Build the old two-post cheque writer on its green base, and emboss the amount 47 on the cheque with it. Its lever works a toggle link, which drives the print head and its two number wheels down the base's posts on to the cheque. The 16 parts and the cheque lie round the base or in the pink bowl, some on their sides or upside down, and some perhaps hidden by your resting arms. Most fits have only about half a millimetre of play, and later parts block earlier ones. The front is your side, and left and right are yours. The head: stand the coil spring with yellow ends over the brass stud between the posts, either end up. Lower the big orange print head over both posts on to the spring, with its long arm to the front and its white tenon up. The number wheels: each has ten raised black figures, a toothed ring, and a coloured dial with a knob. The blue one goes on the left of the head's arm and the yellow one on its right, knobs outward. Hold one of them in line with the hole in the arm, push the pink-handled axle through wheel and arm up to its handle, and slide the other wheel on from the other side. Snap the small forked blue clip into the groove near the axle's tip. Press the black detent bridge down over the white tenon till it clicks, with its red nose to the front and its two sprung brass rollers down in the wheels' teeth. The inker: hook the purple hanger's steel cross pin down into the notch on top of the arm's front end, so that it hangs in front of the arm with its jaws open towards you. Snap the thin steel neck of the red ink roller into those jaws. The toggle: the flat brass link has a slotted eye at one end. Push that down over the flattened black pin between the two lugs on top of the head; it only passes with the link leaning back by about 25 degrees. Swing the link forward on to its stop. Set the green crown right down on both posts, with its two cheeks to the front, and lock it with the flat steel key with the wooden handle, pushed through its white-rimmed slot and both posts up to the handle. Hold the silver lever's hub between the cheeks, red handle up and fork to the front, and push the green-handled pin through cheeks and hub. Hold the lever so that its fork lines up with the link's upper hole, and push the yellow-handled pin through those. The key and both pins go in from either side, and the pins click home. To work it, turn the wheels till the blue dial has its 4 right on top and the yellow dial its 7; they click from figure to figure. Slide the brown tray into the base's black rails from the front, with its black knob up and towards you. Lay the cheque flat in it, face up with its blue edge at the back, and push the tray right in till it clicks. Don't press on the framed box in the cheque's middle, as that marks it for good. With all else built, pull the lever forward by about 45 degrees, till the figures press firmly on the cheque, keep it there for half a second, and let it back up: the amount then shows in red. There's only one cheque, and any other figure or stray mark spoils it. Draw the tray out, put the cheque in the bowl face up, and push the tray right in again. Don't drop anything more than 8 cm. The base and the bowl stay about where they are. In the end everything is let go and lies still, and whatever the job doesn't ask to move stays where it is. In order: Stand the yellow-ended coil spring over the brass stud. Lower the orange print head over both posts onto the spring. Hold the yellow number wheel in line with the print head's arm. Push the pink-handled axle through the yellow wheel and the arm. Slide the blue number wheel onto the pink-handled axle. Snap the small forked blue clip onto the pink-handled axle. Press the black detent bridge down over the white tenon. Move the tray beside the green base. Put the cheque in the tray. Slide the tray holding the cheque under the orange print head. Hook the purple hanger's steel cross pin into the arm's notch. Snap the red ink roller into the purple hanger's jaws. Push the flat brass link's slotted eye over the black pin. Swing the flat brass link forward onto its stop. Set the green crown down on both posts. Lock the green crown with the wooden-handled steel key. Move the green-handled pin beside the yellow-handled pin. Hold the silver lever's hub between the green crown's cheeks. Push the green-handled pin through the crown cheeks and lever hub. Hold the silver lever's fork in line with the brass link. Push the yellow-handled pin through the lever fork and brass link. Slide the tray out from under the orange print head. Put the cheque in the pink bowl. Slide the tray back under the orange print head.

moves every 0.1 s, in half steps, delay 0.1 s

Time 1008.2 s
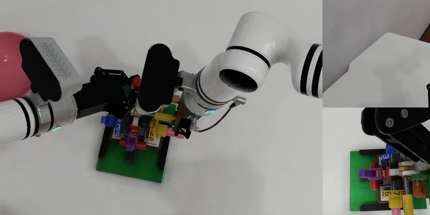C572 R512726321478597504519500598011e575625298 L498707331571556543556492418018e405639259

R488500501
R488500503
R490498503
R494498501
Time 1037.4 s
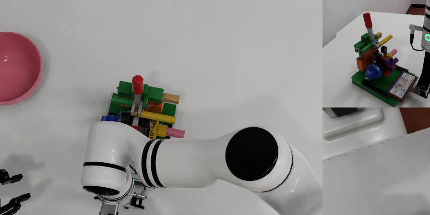C572 R487750288500600498402500519014e533640285 L449718290573558536544500410030e393638218

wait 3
R500500502500498500514
R500500502500498500512
R500500500500500500507
hold
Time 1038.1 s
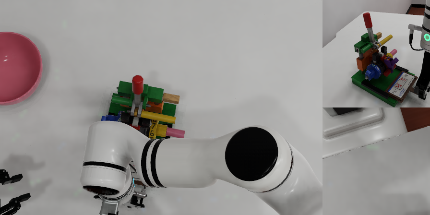C572 R488750288500600499402500518024e533640285 L449718290573558536544500410030e393638218

hold
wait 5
R502480502 L523518510499508506516
R504462504 L546534520499514512516
R505458511502502502500 L554532525501516512510
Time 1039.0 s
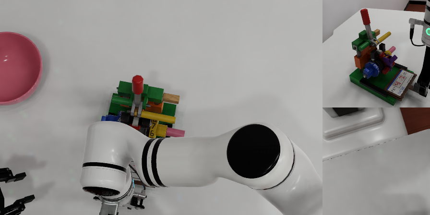C572 R488747288500600498402500518024e534638286 L452721291573560533541501409040e393638221

R520458526503502508500 L542526520501516512500
R534456541505502515500 L535524515499518514500
R545456556506504517500 L533522515499520514500
R529474537505504511500e552464527 L519510512501512508500
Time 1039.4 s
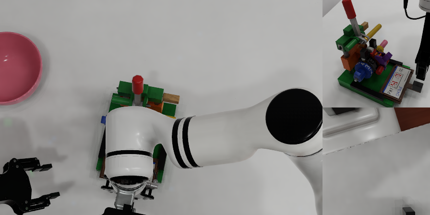C572 R492739292493600500402493519024e543631293 L460727294570567523529503404045e394639232

R529476535505504511500e552464521 L515508509501512508500
R531466535504502518500 L517516508497516512500
R545460555508506519500 L523514514499520514500
R534476539505506511500 L515508509501512508500
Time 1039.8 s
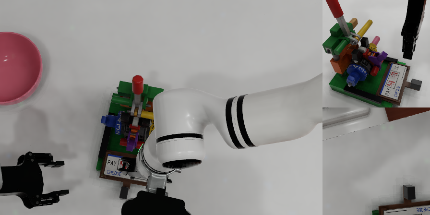C572 R498732299482598504404482520024e558624298 L464729296567573515519503402045e396639241

R531474535506504517500 L517510508499514510500
R537466538509504527500 L521520508496522516500
R540472540508506521500 L523512514501520512500
R536472540508506525500 L529518513499522512500
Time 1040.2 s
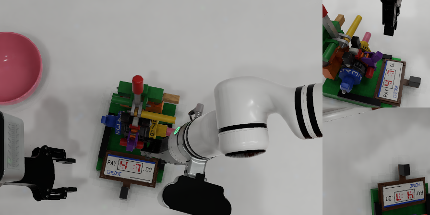C572 R504726306468594510408467521024e576620298 L468732298562578507507504400045e399637251

R534466539509506533500 L537528514496526518500
R546468545509508531500 L554530523496528516500
R540470540509508529500 L558536524497526512500
R531478529506508525500 L550532519497520510500
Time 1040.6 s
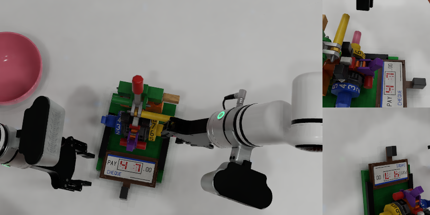C572 R510719313449584517418446520024e594618293 L475738301553584495490501400045e409639265

R539476532506506525500e519448486 L541526516497512506500
R542464542507506529500e471410509 L532526519500506504500
R529454551510504523500e477442506 L523522512
R518450546510502521500 L518518504
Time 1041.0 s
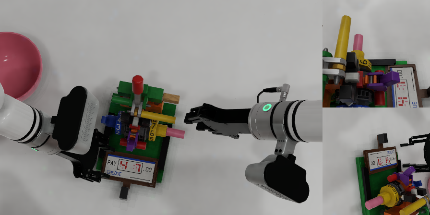C572 R519715319435573522430432522024e598609291 L482743305549586491483499401045e420643273

R532458541508500519500 L514520499
R544464544506502517500 L514520499
R527474529505500513500 L510514499
R524480524503500510500 L504506500
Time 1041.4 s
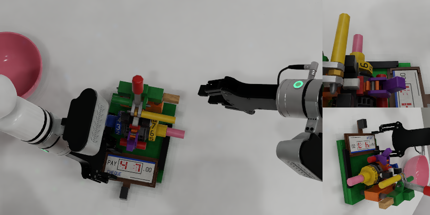C572 R524707327426563526440422519024e598606290 L485747305549586490483499402045e424645273

R524480522503502508500
R522482520503502506500
R519486516501500506500
R519490516502500504500
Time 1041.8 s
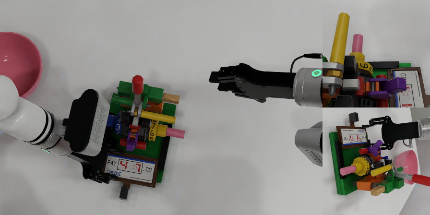C572 R528702332423557527445418518024e600606289 L485747305549586490483499402045e424646273

R513492511502500504500
R511494509
R511496507500502504500
R509494507
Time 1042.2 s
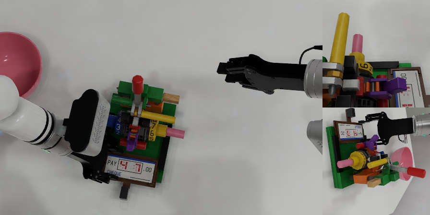C572 R531700334421555528448416517024e600607288 L485748305549587490482499402045e425646274

R509494509502500504500
R507496507
R504504500
hold
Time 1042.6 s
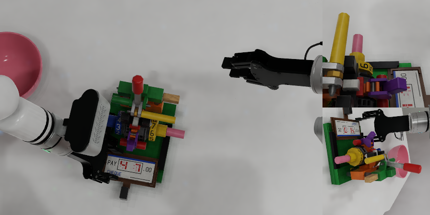C572 R532699336420553528450415517024e601608288 L485748305549587490482499402045e425646274

hold
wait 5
L500502500
L500504498502500500500
L500506498
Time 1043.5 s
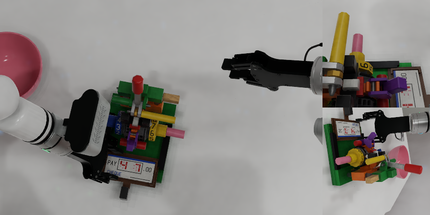C572 R532700335420553528450415517024e601608288 L485748306549587491482499402045e425646273

L496506498502500500500
L496506498
L498506496
L498506500
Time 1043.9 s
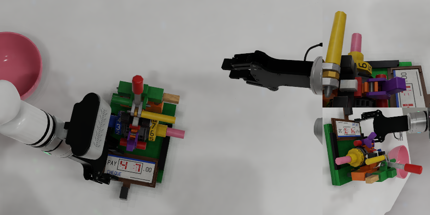C572 R532700335420553528450415517024e601608288 L485749305549587492482501402045e424646273

L498506498
L500504498
L500500500
hold
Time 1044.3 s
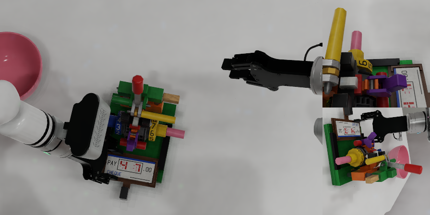C572 R532700335420553528450415517024e601608288 L485749306549587492482501402045e424647273

L500498500
L500496500
L500498500
L498498500
hold
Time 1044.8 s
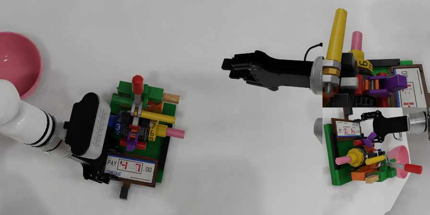C572 R532700335420553528450415517024e601608288 L485749306549587492482501402045e424647273

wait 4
L500500498500500500460
L500500498500500500460
L500500500500500500463
L500500500500500500463
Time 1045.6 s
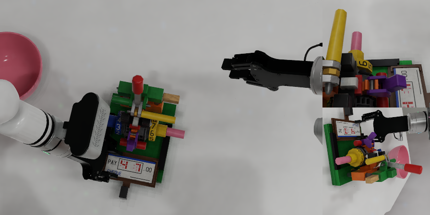C572 R532700335420553528450415517024e601608288 L485749306549587492482501402039e423646273

L500500500500500500463
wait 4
L494480497
L487458493
L476444478500494502490
L468442461497488506490
L469438441495482510490
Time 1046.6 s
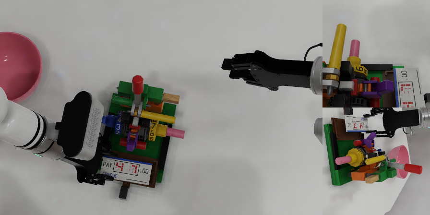C572 R532700335420553528450415517024e601608288 L482740302548587492486499401039e416638271

L476432431495474512490
L474444453495472512490
L469458483497470512490
L465474507497466512490
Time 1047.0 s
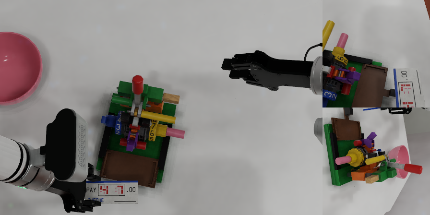C572 R532700335420553528450415517024e601608288 L477729290542590496508492401039e406623268

L464484519497468510490
L463490531497468510490
L463494533495466510490
L463496535495466510490
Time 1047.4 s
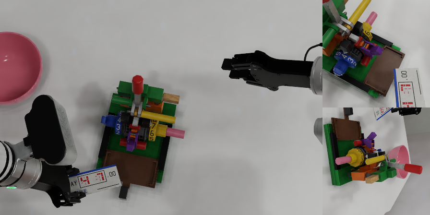C572 R532700335420553528450415517024e601608288 L470726293536593502534490406039e405615267

L460496536495466510490
L463496535497466510490
L461496534497464510490
L463496535499466508490
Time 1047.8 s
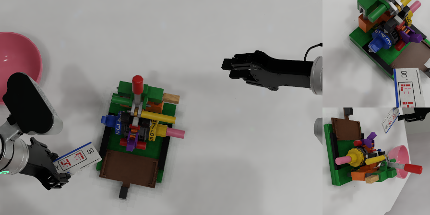C572 R532700335420553528450415517024e601608288 L461725300528596507559489420039e407611268

L462496537499466508490
L463496535499464506490
L460494536499464506490
L458496536501464506490
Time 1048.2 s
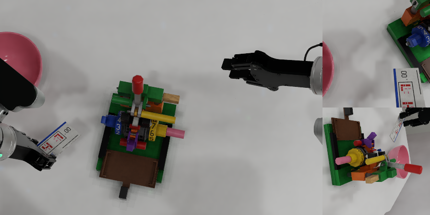C572 R532700335420553528450415517024e601608288 L454725307520597512579491439039e408608269

L462496537501464506490
L463496535501466506490
L463496535503466506490
L463498533504466504490
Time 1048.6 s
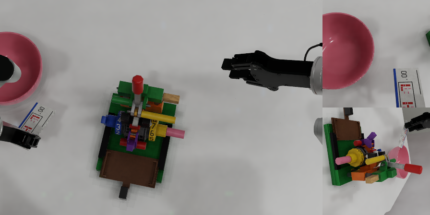C572 R532700335420553528450415517024e601608288 L445724314512598518593495463039e409607270

L465496535504466504490
L465496535504464504490e517490512
L467498535506464505490e517492514
L470504541506464503490
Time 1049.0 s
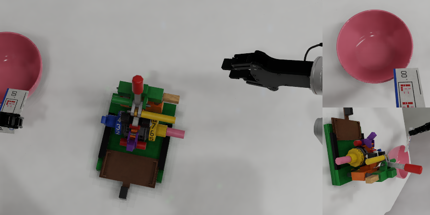C572 R532700335420553528450415517024e601608288 L436723321503598522600499491039e411606271

L474510546506466503490
L481524550506468503490
L493536556506472503490
L500530540504480500490
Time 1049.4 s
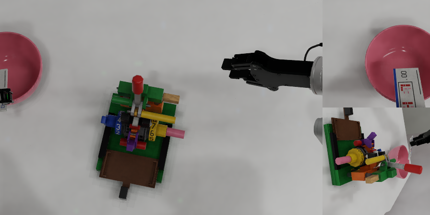C572 R532700335420553528450415517024e601608288 L431727331495596527599500517039e415609275

L506534539502484500490
L508542547504482500490
L514546542504484500490
L511534527502490500490
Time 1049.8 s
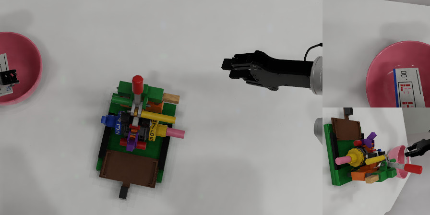C572 R532700335420553528450415517024e601608288 L431734341490595529595501530036e422618280

L507532515500494498468
L505534509500496498487
L504532502
L500500500
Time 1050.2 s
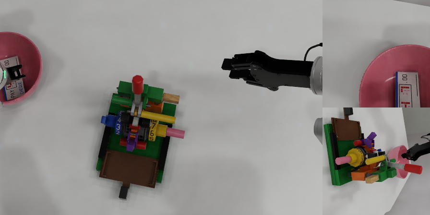C572 R532700335420553528450415517024e601608288 L431740345489595529594500534000e426625282

L500500500
L500502504
L506506499
L502502498
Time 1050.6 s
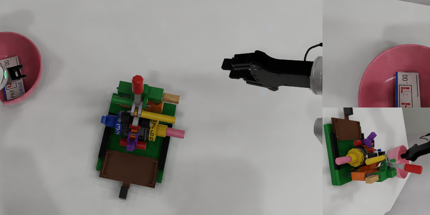C572 R532700335420553528450415517024e601608288 L431740345489595529594500535000e427626282

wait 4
L504476498
L504452496
L522460482500506502520
L540484462500510502520
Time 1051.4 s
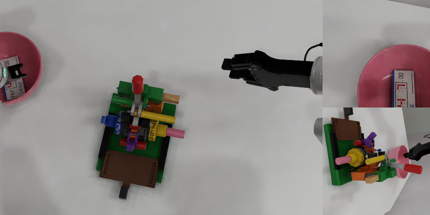C572 R532700335420553528450415517024e601608288 L433736343490595529594499535002e425622282

L551496453500512502516
L546498458500512502500
L550502457500514502500
L553504453498514500500
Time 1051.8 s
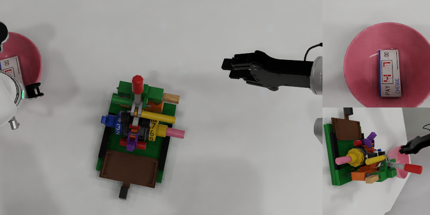C572 R532700335420553528450415517024e601608288 L442735334491595529596500529020e426616283

L533502471498512500500
L533504473500512500500
L542506460500516502500
L555506449498522502500
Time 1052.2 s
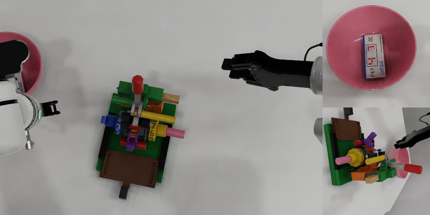C572 R532700335420553528450415517024e601608288 L451736326494596529598500521020e428614283

L533504469498514500500
L533504471500516500500
L544504460500520500500
L555508447498526500500
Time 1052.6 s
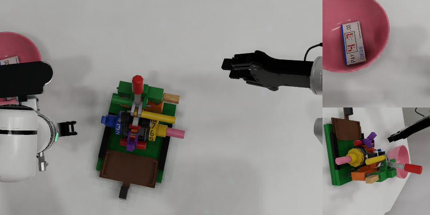C572 R532700335420553528450415517024e601608288 L459737318497596528600500509020e430615284

L533504469498516500500
L533504469498512500500
L544504460500516502500
L557506449500520500500
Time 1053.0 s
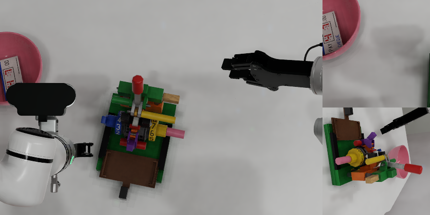C572 R532700335420553528450415517024e601608288 L467738310500596527600500498020e432617285

L535504469500512500500
L533504469500508500500
L544506460500510500500
L559508447498514500500
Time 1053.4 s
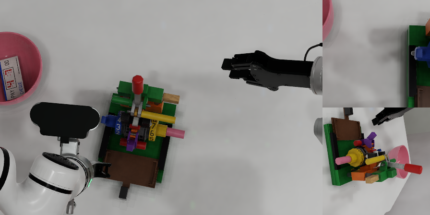C572 R532700335420553528450415517024e601608288 L475739302502596527599500489020e436620286

L535504469500508500500
L533506471500508500500
L531510469500506500500
L540510464500508500500
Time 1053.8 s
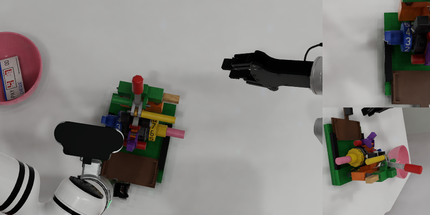C572 R532700335420553528450415517024e601608288 L483741295504596526599500484020e442625287

L529508473500506500500
L517514486
L506520499
L500522502
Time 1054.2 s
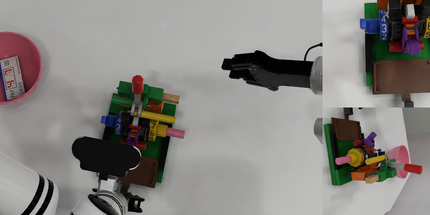C572 R532700335420553528450415517024e601608288 L488743291505596526598500480020e446629287

L502514498
L500512500
L502512502
L500514502
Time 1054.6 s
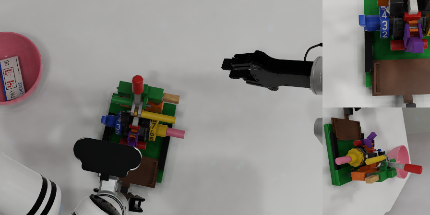C572 R532700335420553528450415517024e601608288 L488746291505596526598500481020e447632286

L502516502
L500512502
L502506500
hold
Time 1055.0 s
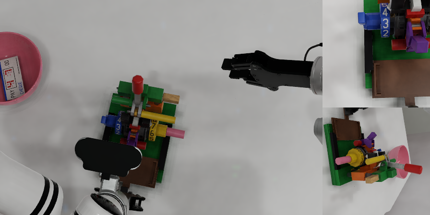C572 R532700335420553528450415517024e601608288 L488748292505596526598500481020e447633286

hold
hold
L500506500
L500512502
L500510502
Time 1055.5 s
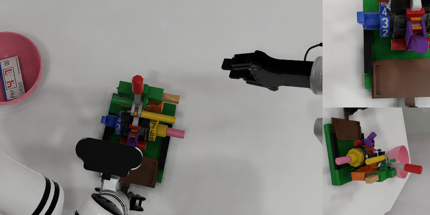C572 R532700335420553528450415517024e601608288 L488749292505596526598500480020e447634286

L500506500500500500495
L500502500500500500495
L500500500500500500495
L500500500500500500495
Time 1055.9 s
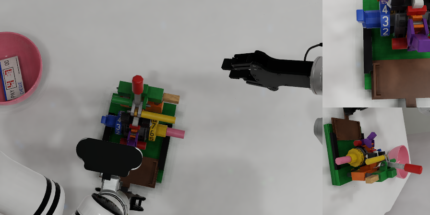C572 R532700335420553528450415517024e601608288 L488750292505596526598500480016e447635286

L500500500500500500495
L500500500500500500495
L500500500500500500495
L500500500500500500495
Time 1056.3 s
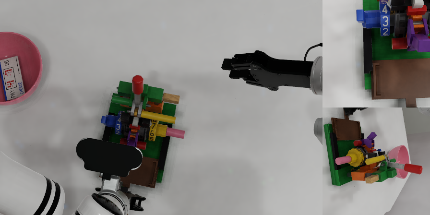C572 R532700335420553528450415517024e601608288 L488750292505596526598500480014e447635286

L500500500500500500508
hold
hold
hold
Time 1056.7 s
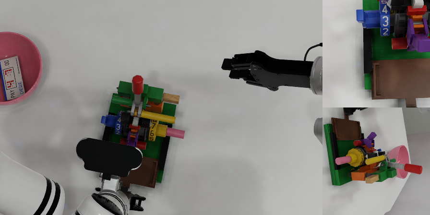C572 R532700335420553528450415517024e601608288 L488750292505596526598500480014e447635286

L501500506
L503500512
L503498514
L504498518
L504498522
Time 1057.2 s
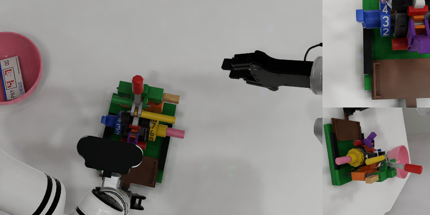C572 R532700335420553528450415517024e601608288 L488751292505597525598500480014e447634286

L504496522
L504496516
L504498516
L505498515
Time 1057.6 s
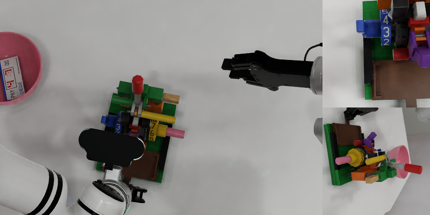C572 R532700335420553528450415517024e601608288 L489751296505597526598500480014e448633286

L505498515
L504498516
L503498514
L503498514
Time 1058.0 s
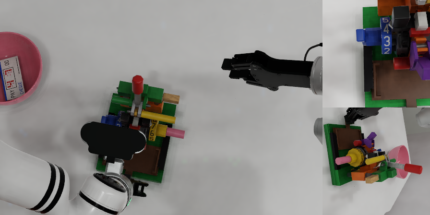C572 R532700335420553528450415517024e601608288 L489751298505596526598500480014e449633286

L504498516
L505496515
L505496515
L504498516
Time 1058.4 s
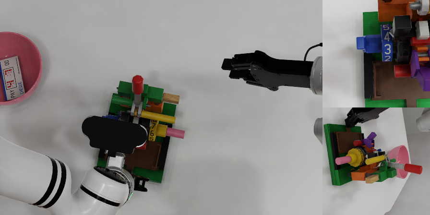C572 R532700335420553528450415517024e601608288 L490751300505597526598500480014e449632286

L503498514
L503498514
L504498516
L504498516
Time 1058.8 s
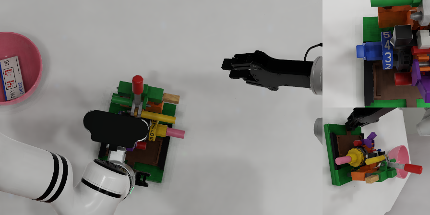C572 R532700335420553528450415517024e601608288 L490751303505597526598500480014e449631287

L503498512
L503498508
L503498508
L503498510
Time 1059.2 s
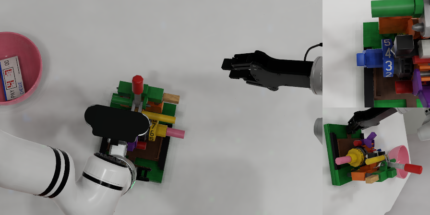C572 R532700335420553528450415517024e601608288 L491751305505596526598500480014e450631287

L503498510
L503498510
L503498510
L503498510
